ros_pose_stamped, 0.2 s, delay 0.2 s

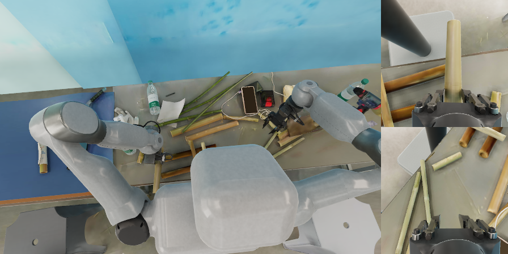R 347 -370 157, -16 21 -96, 79 62 0, 39. L 237 191 117, -15 2 -99, 14 99 -1, 34. Camera 26 40 1198, 34 -2 -94, -9 -100 -1
right_pose: {position: {x: 0.3475, y: -0.3703, z: 0.1566}, orientation: {x: -0.434, y: -0.891, z: -0.059, w: 0.119}}
right_gripper: {position: 0.0390}
left_pose: {position: {x: 0.2367, y: 0.1905, z: 0.1172}, orientation: {x: -0.069, y: -0.995, z: -0.003, w: 0.076}}
left_gripper: {position: 0.0343}

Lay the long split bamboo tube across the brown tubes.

right_pose: {position: {x: 0.3476, y: -0.3705, z: 0.1565}, orientation: {x: -0.435, y: -0.891, z: -0.059, w: 0.119}}
right_gripper: {position: 0.0394}
left_pose: {position: {x: 0.2566, y: 0.1432, z: 0.0938}, orientation: {x: 0.023, y: -0.997, z: 0.003, w: 0.072}}
left_gripper: {position: 0.0000}
